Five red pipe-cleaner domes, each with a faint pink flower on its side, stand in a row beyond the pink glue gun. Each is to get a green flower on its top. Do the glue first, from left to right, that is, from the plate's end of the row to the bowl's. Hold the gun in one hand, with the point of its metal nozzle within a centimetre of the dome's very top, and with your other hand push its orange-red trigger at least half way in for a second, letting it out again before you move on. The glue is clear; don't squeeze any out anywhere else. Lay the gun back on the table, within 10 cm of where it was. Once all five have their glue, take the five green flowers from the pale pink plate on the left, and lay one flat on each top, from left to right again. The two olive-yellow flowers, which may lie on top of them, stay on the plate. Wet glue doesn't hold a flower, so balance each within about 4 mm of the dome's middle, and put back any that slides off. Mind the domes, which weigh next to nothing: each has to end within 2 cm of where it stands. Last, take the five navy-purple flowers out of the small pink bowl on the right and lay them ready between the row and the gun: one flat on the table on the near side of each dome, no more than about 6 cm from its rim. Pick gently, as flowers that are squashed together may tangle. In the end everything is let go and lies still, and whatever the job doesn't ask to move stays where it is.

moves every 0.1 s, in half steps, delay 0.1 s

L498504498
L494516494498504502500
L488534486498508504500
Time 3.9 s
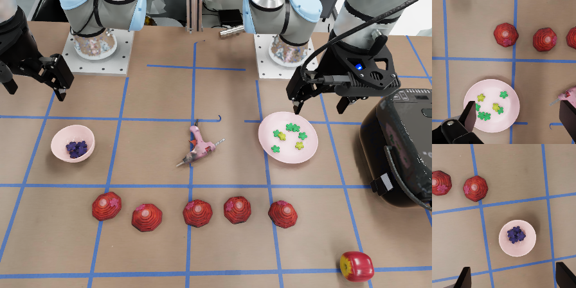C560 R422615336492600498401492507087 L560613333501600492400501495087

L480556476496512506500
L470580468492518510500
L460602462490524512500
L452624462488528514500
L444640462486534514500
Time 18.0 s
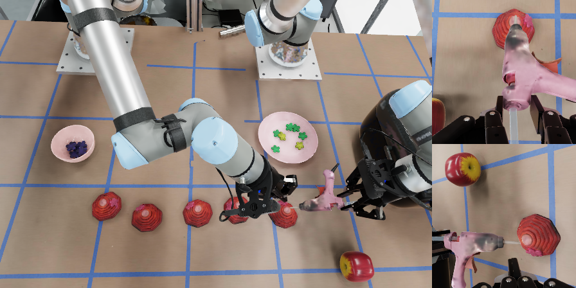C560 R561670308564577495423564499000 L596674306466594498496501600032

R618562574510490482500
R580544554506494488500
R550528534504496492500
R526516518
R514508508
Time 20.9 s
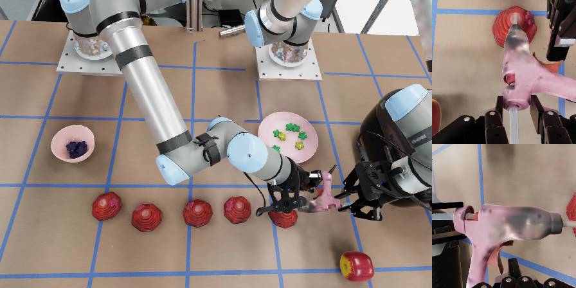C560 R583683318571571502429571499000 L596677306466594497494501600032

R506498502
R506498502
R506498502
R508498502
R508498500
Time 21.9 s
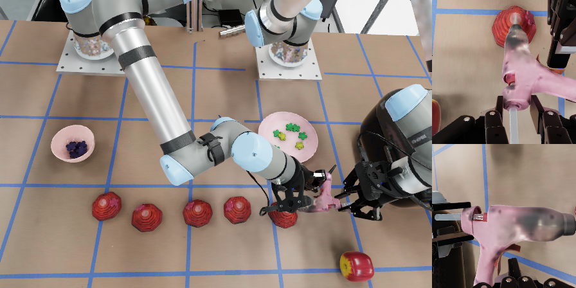C560 R585682318571571502429571499000 L596677307466594498494501600032

hold
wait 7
R490504500
R480506500
R472510500
R464508498
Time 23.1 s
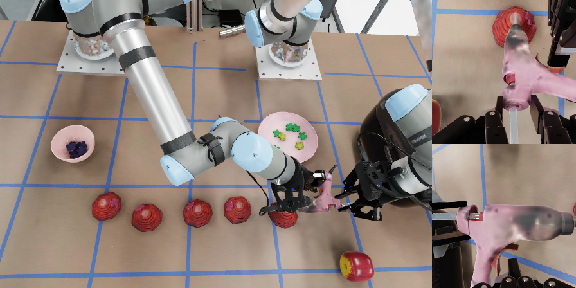C560 R584683319570571502429570499000 L596677306466594497494501600032

R470498498 L498498500
R474494498 L496494500
R472490498 L484492502
R466486500 L472492504
R462486500 L464492504
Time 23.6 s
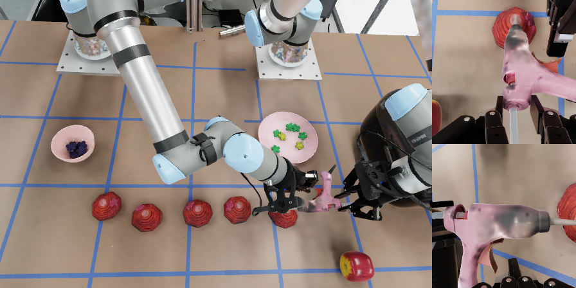C560 R580684319570571502429570499000 L595676306466594497495501600032

R458486500 L458494506
R454486502 L456494506
R452486502 L454494506
R460488502 L460496504
R460490502 L460498504
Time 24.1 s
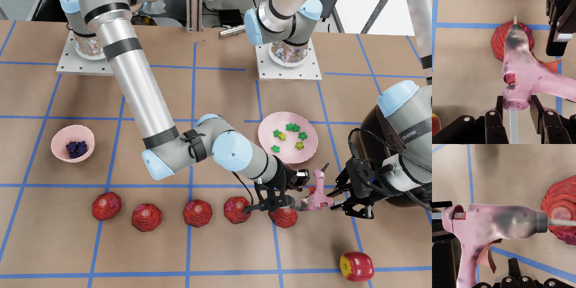C560 R573683319570571502429570499000 L589675307466594497495501600032

R458490502 L458498504
R456490502 L456498506
R462490500 L462498506
R460492500 L462500506
R460492502 L460500506
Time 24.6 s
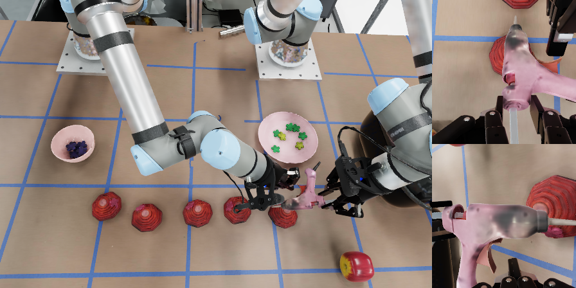C560 R568682320570571502429570499000 L583675307466594497495501600032

R456492502 L456502506
R462494502 L462502504
R460494502 L460502504
R460494502 L462502504
R460496502 L460502504
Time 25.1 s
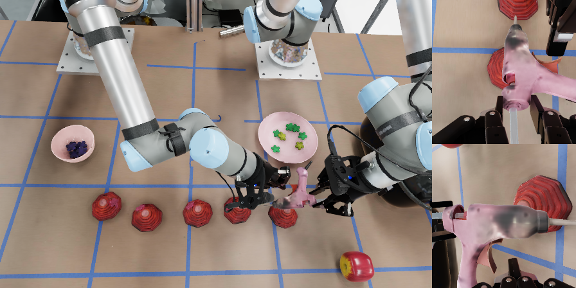C560 R561682320570571502429570499000 L577675308466594497495501600032

R462496500 L462502504
R464496500 L464504504
R466496500 L466504504
R468496500 L470504504
R472496500 L472504504
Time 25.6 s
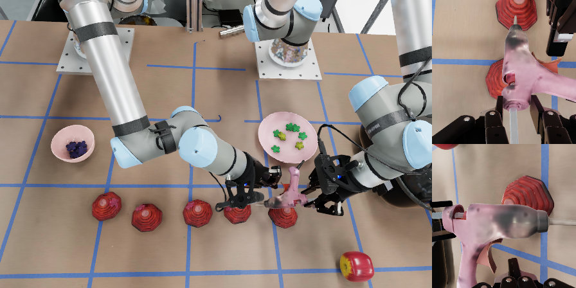C560 R556682320570571502429570499000 L571675308466594497495501600032

R474496500 L474504504
R476496500 L476504504
R480496500 L480504504
R482496500 L482504504
R484498500 L484506504
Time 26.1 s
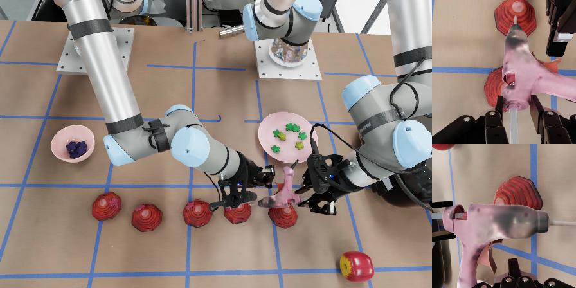C560 R552683321570571502429570499000 L568675309466594497495501600032

R484498500 L486506504
R486498500 L488506502
R486498500 L488506502
R488496500 L488504502
R490496498 L490506502
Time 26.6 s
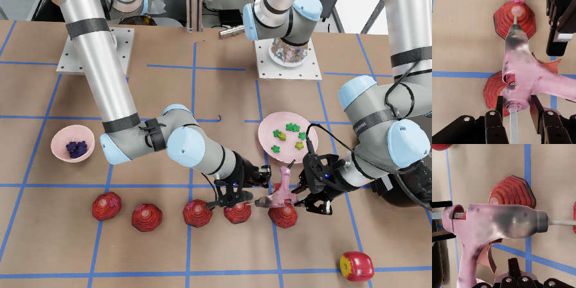C560 R550683321570571502429571499000 L566675309466594497495501600032

R490496498 L490506502
R490496498 L490506502
R490496498 L492506502
R490496500 L492506504
R492496500 L492506504
